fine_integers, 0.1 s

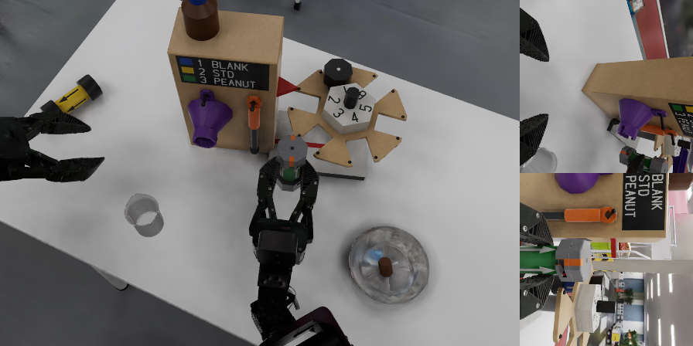R 510 108 117, 96 29 -3, 29 -96 2, 32. L 399 413 112, 65 -50 -57, -59 -81 4, 64. Camera 158 -4 826, 39 19 -90, 43 -90 0
50951,10779,11674,-21025,-3403,-20407,3185,39945,41330,11160,24185,-7606,12380,6400

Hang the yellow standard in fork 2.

50900,10772,11638,-21042,-3371,-20406,1964,40147,44431,10400,24794,-7119,12269,6402
